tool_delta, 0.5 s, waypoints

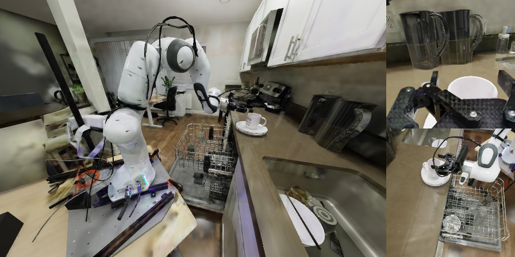R 411 206 716, 91 5 -41, -41 4 -91, 88. Camera 362, 1 45 89, 100 -1 0

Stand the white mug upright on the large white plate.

R529513452497502496501
